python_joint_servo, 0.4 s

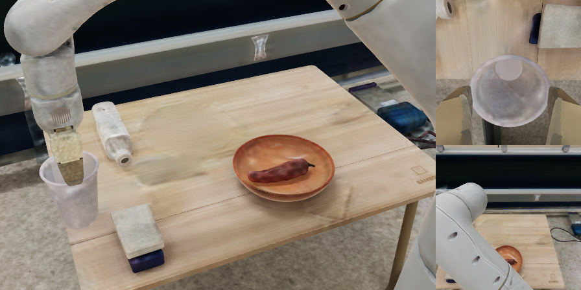R joints 55 48 21 74 -14 60 -14, 510 410 128, 0 0 -100, -100 0 0, 95. Camera -232 442 665, 75 -33 -58, -40 -92 0
arm.servo_j([0.962, 0.838, 0.365, 1.296, -0.248, 1.054, -0.236])
arm.gripper.move(0.095)

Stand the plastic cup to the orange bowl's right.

arm.servo_j([0.960, 0.839, 0.367, 1.297, -0.250, 1.053, -0.242])
arm.gripper.move(0.089)
